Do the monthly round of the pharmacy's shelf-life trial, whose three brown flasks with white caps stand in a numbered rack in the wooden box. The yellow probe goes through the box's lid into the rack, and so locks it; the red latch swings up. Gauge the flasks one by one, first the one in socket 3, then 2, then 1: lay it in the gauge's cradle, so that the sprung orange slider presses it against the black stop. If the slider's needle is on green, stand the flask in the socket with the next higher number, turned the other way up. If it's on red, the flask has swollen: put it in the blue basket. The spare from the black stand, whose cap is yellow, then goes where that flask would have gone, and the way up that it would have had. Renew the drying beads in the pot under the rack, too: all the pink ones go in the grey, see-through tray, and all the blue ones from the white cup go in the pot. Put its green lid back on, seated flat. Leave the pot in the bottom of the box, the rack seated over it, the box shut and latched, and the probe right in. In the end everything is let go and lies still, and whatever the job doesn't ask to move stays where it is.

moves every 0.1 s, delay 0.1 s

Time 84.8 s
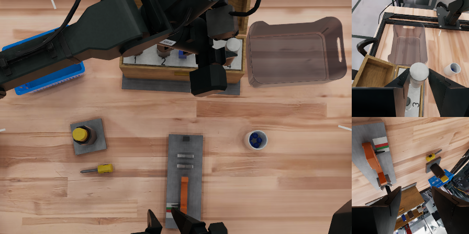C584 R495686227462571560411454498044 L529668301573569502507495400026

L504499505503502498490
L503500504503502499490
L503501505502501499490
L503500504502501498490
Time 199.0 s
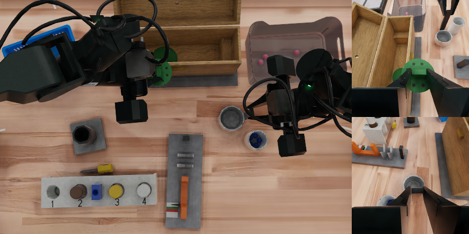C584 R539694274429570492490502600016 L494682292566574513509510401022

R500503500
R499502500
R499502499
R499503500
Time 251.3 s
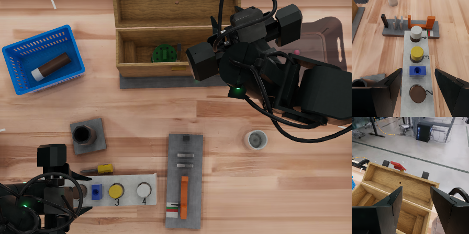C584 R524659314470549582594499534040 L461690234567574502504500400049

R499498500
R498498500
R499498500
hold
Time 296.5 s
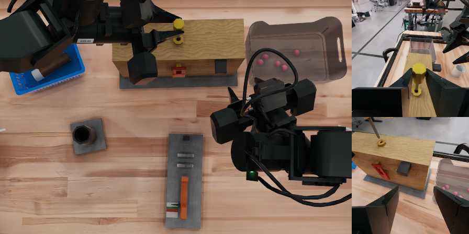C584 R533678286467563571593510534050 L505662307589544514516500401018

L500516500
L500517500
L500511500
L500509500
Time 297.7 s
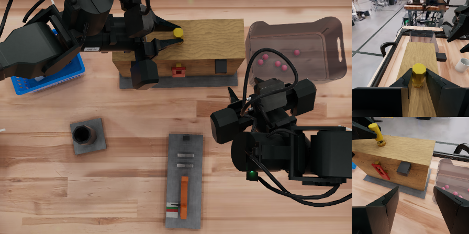C584 R533678286467563571593510534050 L504673307589544514516500401018

L500504500
L500502500500500501519
L500501500500500501519
L501500500500500500516
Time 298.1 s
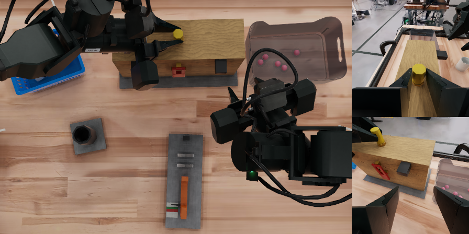C584 R533678286467563571593510534050 L504674307588545514516500401034

hold
hold
hold
hold
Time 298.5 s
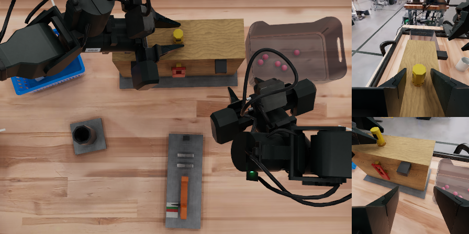C584 R533678286467563571593510534050 L505674307589544514516500401035

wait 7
L490486498
L480473497
L474464495500500500524
L474463495500500501524
L485476497500500500515
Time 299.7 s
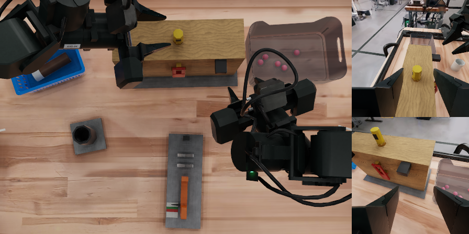C584 R533678286467563571593510534050 L496661306588545515517499401058

L495492499
hold
hold
hold
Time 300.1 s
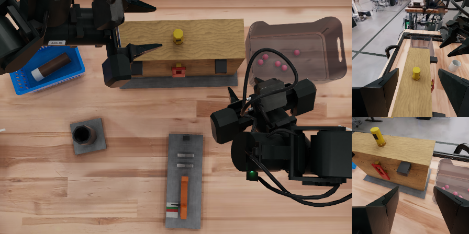C584 R533678286467563571593510534050 L495659306589544515517500401059

hold
hold
hold
hold
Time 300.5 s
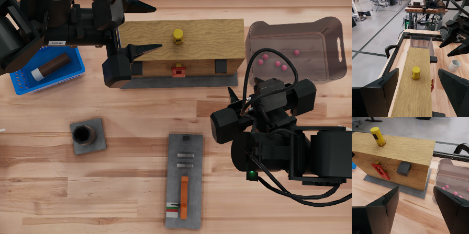C584 R533678286467563571593510534050 L495659306588544515517500401059

hold
hold
hold
hold
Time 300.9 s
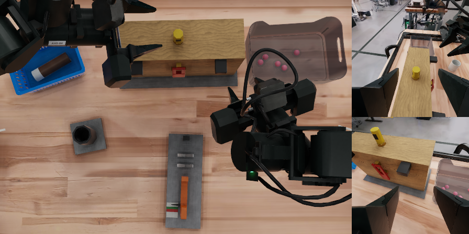C584 R533678286467563571593510534050 L495659306588544515516500401059

hold
hold
hold
hold
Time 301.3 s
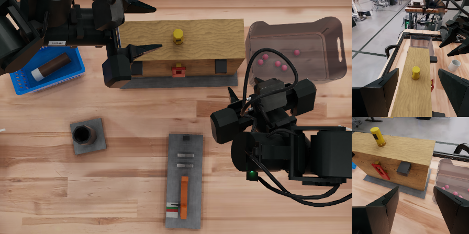C584 R533678286467563571593510534050 L495659306588544515516500401059

hold
hold
hold
hold
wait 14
done
